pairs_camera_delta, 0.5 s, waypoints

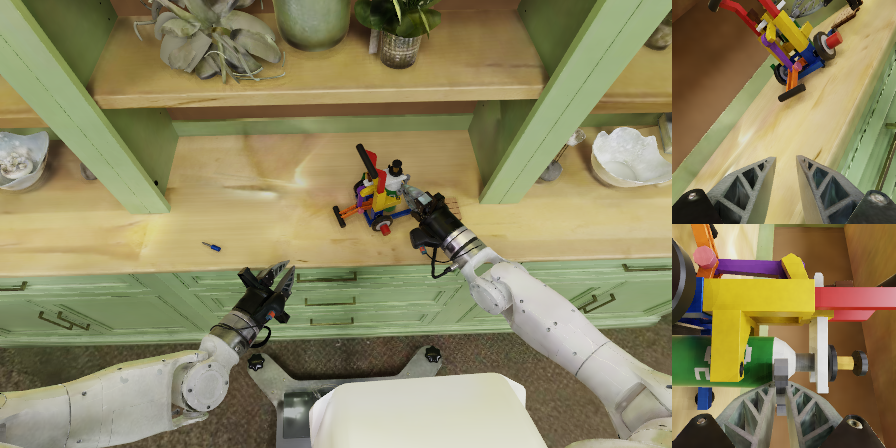R 171 -85 864, -57 -71 41, -2 -50 -87, 8. L -109 98 817, 45 -61 65, 54 77 35, 15. Camera 809, 0 -50 -87

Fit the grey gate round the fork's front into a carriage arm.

R: position x=+1 y=+7 z=+12 rotation rx=+0.1 ry=+0.0 rz=+0.1 grip=-8 | L: rotation rx=+0.0 ry=+0.0 rz=+0.0 grip=+1
